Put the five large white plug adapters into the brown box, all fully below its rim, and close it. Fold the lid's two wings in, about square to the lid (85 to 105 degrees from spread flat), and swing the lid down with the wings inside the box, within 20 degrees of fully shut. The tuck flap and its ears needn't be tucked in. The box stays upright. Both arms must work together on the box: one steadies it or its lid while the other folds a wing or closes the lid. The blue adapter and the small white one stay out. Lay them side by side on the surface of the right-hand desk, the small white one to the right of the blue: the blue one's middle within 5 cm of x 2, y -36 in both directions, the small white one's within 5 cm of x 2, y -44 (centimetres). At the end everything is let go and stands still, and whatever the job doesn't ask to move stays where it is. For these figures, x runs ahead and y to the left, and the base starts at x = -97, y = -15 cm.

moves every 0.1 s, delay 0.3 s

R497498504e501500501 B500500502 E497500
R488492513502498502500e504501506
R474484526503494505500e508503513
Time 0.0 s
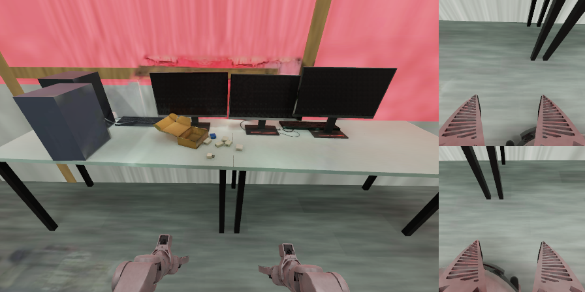C532 R563721338500588547600502496119e554611227 L455716350502586551600498498119e440611231 E500533

R463475539505492507500e512504521
R454467547505490507500e516504529
R448461549505487508500e520503535
R447454549506485508500e524501540
R447450544505484507500e527498544
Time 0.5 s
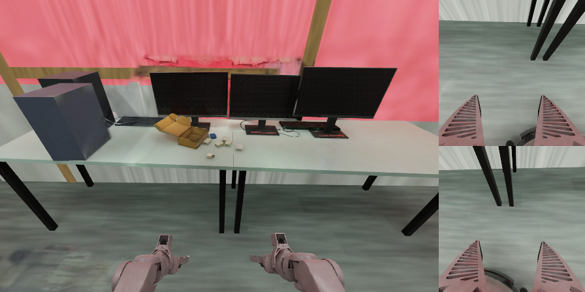C532 R548712351487585551599512507119e559612234 L455716350502586551600498498119e440611231 E500533

R450449535503482506500e530494549
R458449528502482505500e533489552
R468451519500482504500e536483553
R482455511498482501500e538477554
R496459504496484499500e539470552
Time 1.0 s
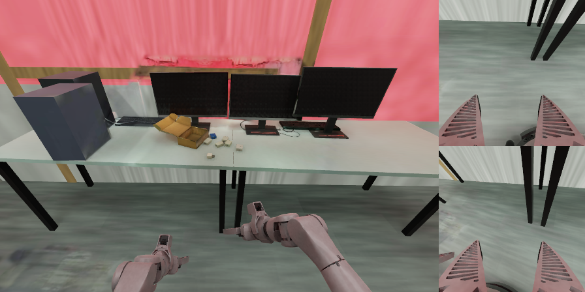C532 R518689369459578547589525537119e572609254 L455716350502586550600498498119e440611231 E500533

R510461500495487498500e540465548
R524462498493490497500e541460544
R535462495492492497500e540455539
R544459496491495497500e539452532
R548457494490499497500e538450526
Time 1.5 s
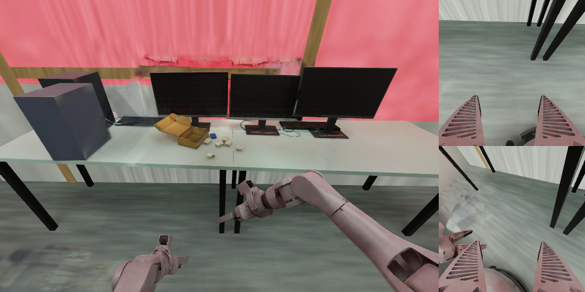C532 R512670365446581524575533557119e591595276 L454716350502586550600498498119e440611231 E500533

R549453495490502498500e536449519
R549451496491503499500e534451512
R544449497492505501500e531454505
R538448496493507503500e528458500
R534450496493507504500e525462496
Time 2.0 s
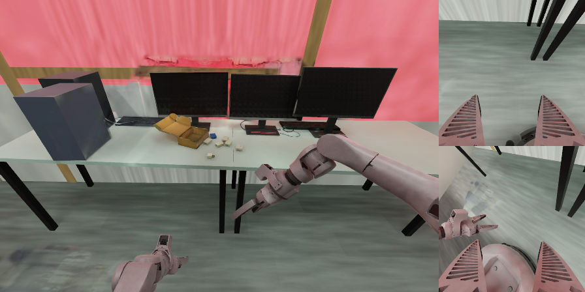C532 R532650357446584505573544552119e609573287 L454716350502586550600498498119e440611231 E500533

R529454497494507504500e520468495
R521457498496506504500e516473494
R516466497497505504500e513479493
R512474498498504503500e509485494
R508484499499503502500e505491496
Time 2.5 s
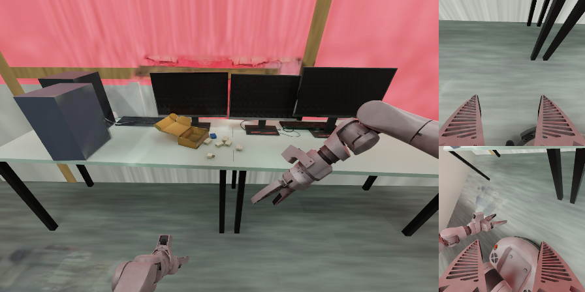C532 R545627352439580501574556538119e620557286 L454716350502586550600498498119e440611231 E500533

R504494500e502496499
R502499499
hold
hold
hold
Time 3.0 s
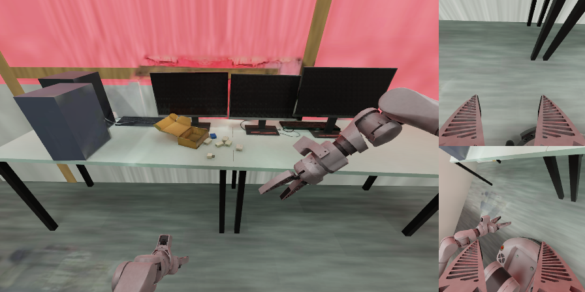C532 R547620352437577502573559533119e624552284 L454716350502586550600498498119e439611232 E500533

hold
L501495506501501500500e497500502
L503483522504504498500e489499508
L507465544508508496500e478497518
L510445563511512496500e468494528
L513427573514517496500e459488536
L516412573515521495500e452481541
L519400567515523496500e448472544
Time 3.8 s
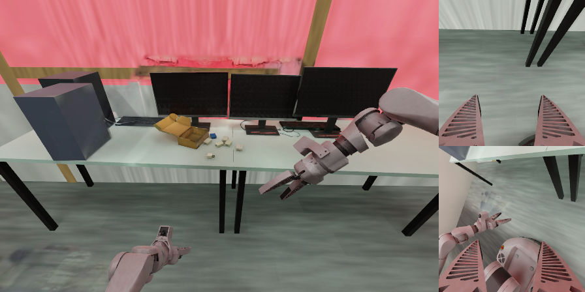C532 R548620352437577502573559533119e624552284 L458704364512581557599494488119e431609239 E500533

L522393555514525498500e446463546
L521393537512527500500e447453544
L517398518509527502500e450445539
L513405502506526504500e454439532
L508416487503524505500e460435525
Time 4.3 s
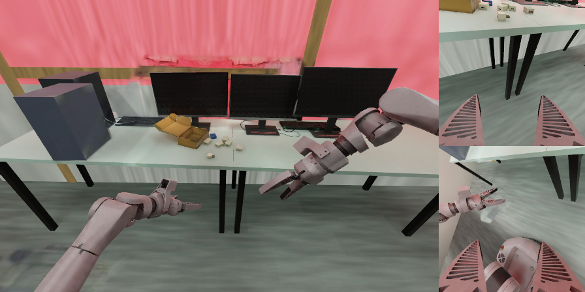C532 R548620351437577502573559533119e624552284 L472657391545565561584492446119e409594258 E500533

L501427477501521506500e466435515
L496439470500518506500e472439507
L492451469498514506500e479445501
L492463470498511505500e485454498
L492472476498508504500e490465496
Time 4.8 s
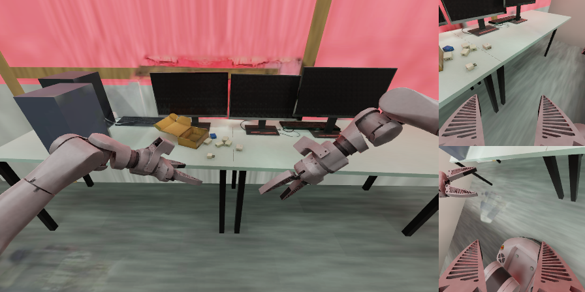C532 R548620351437577502573559533119e624552284 L477618382563566541555499417119e391567271 E500533

L495485484498505503500e495479498
L499493493e498491499
L501498496
L502500496
L502500496
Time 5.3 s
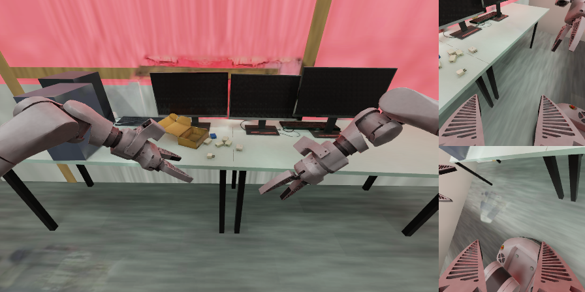C532 R548620351437577502573559533119e624552284 L474606373564570532545499411119e385551271 E500533

L502500496
L502500496
L502500498
hold
hold
hold
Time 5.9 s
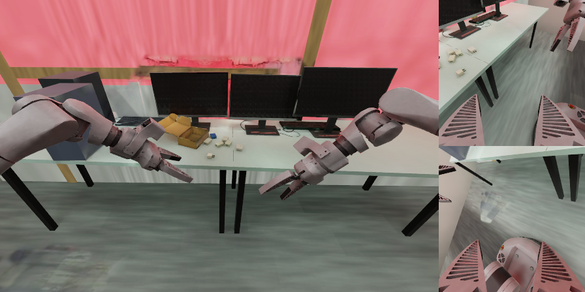C532 R548620351437577502573559533119e624552284 L474606372564571531545499411119e385550271 E500533

B504502500
B509504500
B513506500
B517508500
B519510500
B520510500
B521511500
B521511500
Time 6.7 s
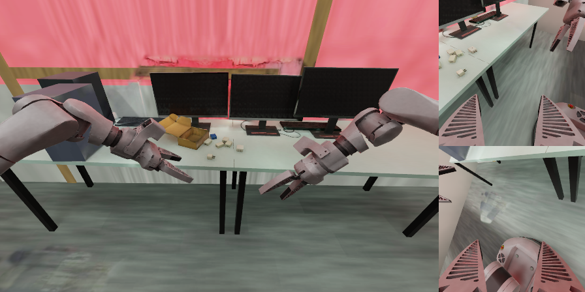C533 R543616352437577502573559534119e620549285 L470603372564571531545499411119e381547271 E500533

B521511500
B520511500
B520511500
B520511500
B520511500
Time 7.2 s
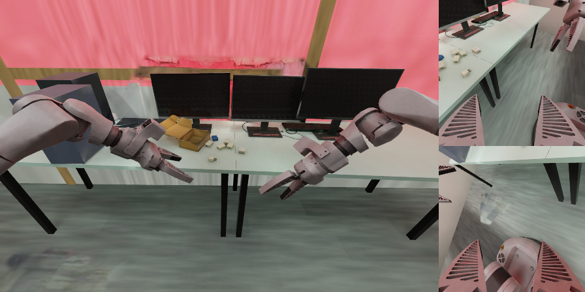C532 R545619356437577501573559534119e622551289 L472605376564571531545499411119e383549275 E500533

B521511500
B521511500
B521511500
B521511500
B520511500
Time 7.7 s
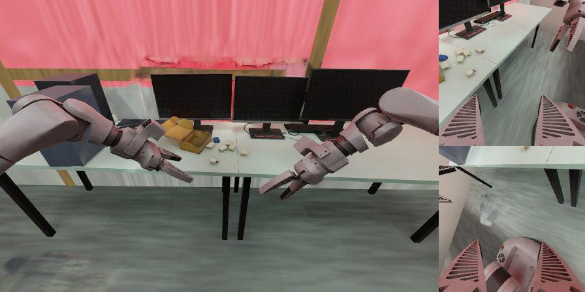C532 R543617356437577501573559534119e620550289 L470604376563571531545499411119e382548274 E500533

B520511500
B520511500
B520511500
B520511500
B521511500
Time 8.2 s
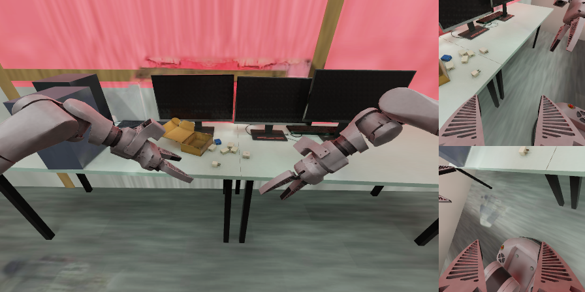C533 R544617355437577501573559534119e621549288 L471603375564571531545499411119e383547273 E500533

B521511500
B521511500
B521511500
B520511500
B520511500
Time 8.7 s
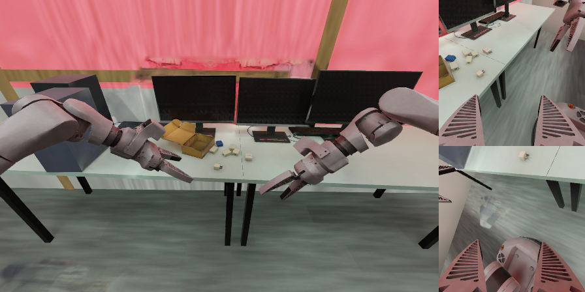C532 R544615354437577501573559534119e621547287 L471601374563571531545499411119e382546272 E500533

B520511500
B520511500
B520511500
B520511500
B521511500
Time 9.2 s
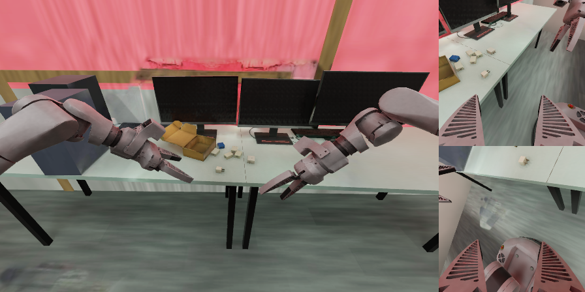C533 R546618353437577501573559534119e623550286 L473604373564571531545499411119e384549271 E500533

B521511500
B521511500
B521511500
B520511500
B520511500
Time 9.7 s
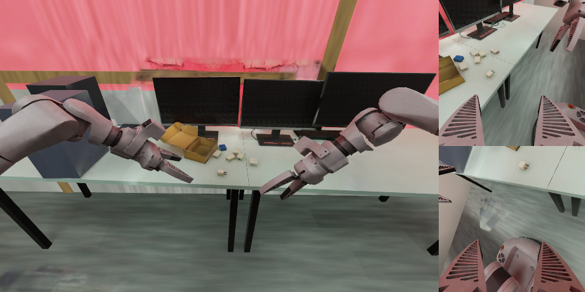C533 R547618355437577502573559533119e623550287 L474604375564571531545499410119e385549274 E500533

B520511500
B520511500
B521511500
B521511500
B521511500
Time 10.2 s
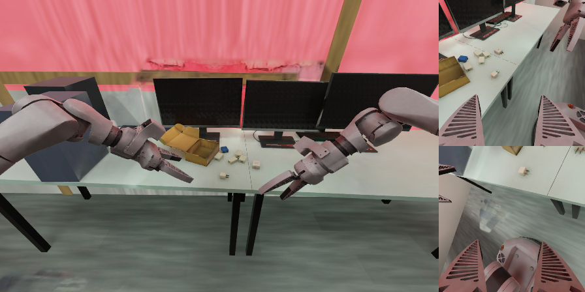C533 R546617353437577502573559533119e622550285 L473604373564571531545499410119e383548272 E500533

B521511500
B520511500
B520511500
B520511500
B520511500
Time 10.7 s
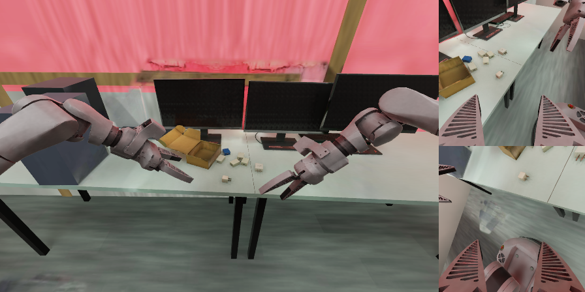C533 R541618354437577501573559534119e618551287 L468605374564571531545499411119e379549272 E500533

B520511500
B521511500
B521511500
B521510500
B521511500
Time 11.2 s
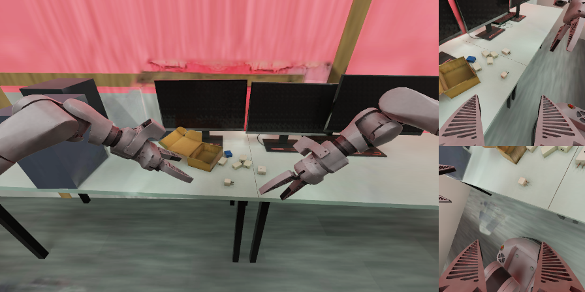C532 R541618354437577501573559534119e618551287 L468605374564571531545499411119e380549272 E500533

B520511500
B520511500
B520511500
B520511499
B521511500
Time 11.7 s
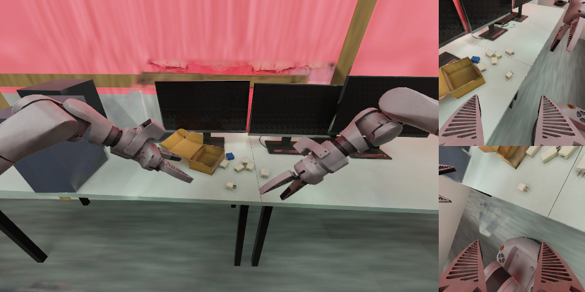C534 R546618350437577502573559533119e622551283 L473605371564571530544499410119e384549270 E500533

B521511500
B521511500
B521511500
B520511500
B520511500
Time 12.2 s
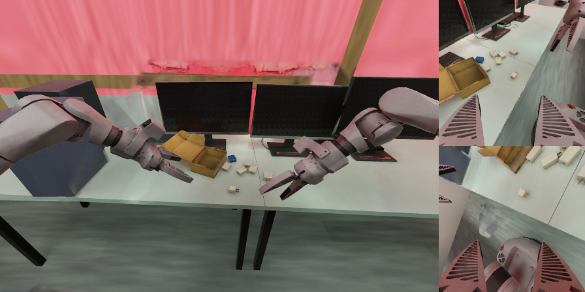C533 R546617353437577502573559533119e622549285 L473603373564571531545499411119e383548272 E500533

B520511500
B520511500
B520511500
B521511500
B521511500
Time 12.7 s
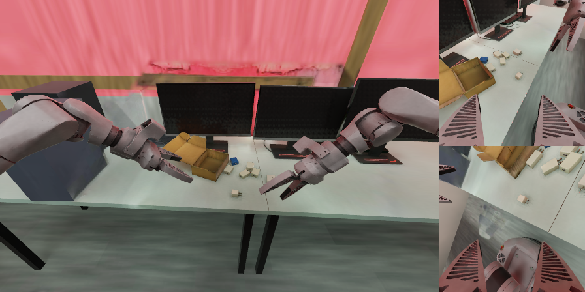C532 R546613354437577502573559533119e622545287 L473599375564571531545499411119e384543274 E500533

B521511500
B521511500
B520511500
B520511500
B520511500
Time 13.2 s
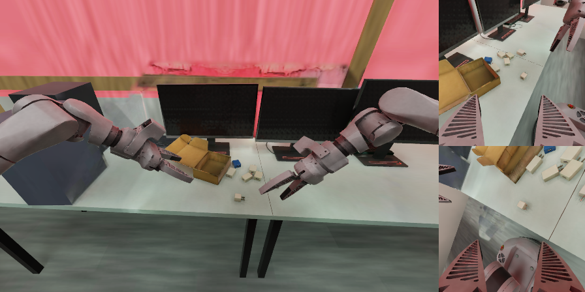C532 R542615355437577502573559533119e619547288 L469601376564571531545499411119e380545275 E500533

B520511500
B520511500
B521511500
B521511500
B521511500
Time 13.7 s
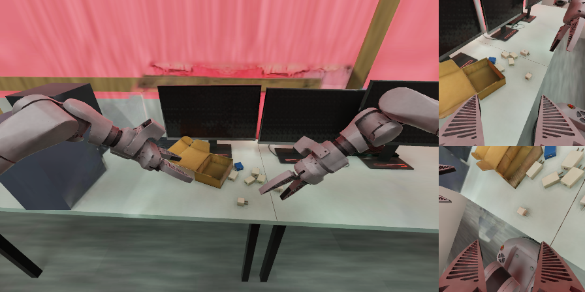C532 R543614356437577502574559533119e618547288 L470601377564571530544499410119e380545276 E500533

B521511500
B520511500
B520511500
B520511500
B520511500
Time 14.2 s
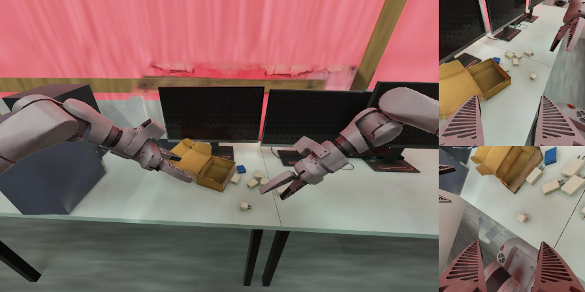C533 R544618353437577501573559534119e621550286 L471605373564571531545499411119e382549272 E500533

B520511500
B520510500
B521510500
B521510500
B521511500
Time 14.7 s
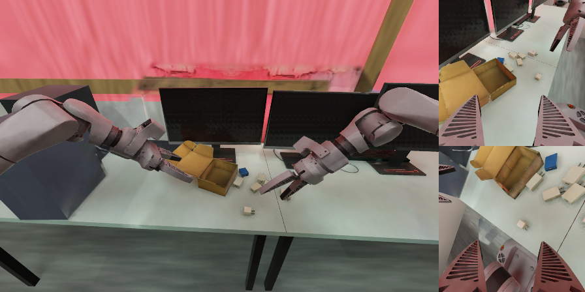C532 R545615353437577502573559533119e622548285 L472602373564571531544499410119e383546272 E500533

B521511500
B520511500
B520511500
B520511500
B520511500
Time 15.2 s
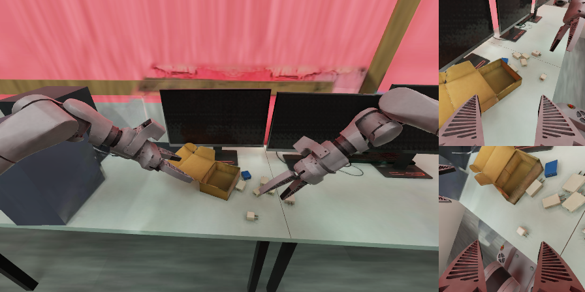C533 R548620351437577502574559533119e624552283 L475606372564571530544499410119e385550271 E500533

B520511500
B521511500
B521511500
B521511500
B521511500
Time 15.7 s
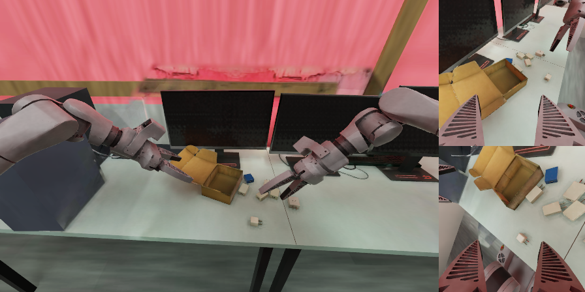C532 R545618357437577500573559535119e622550292 L471604376563571532547499412119e384548273 E500533

B520511500
B520511500
B520511500
B520511500
B520511500
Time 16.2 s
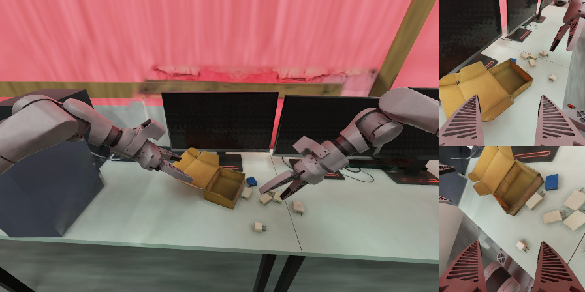C533 R542619357437577502573559533119e619551290 L469605377564571531545499411119e380549276 E500533

B521511500
B521511500
B521511500
B521511500
B520511500
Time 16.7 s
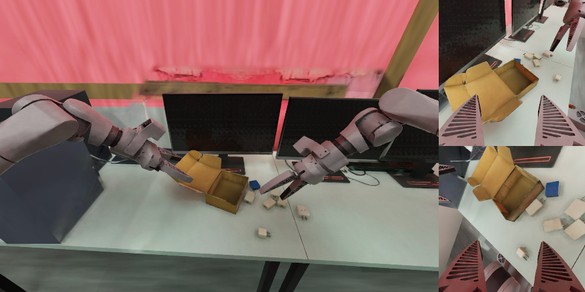C533 R543614352437577501573559534119e620547285 L470601372564571531545499411119e381545270 E500533

B520511500
B520511500
B520511500
B520511500
B520511500
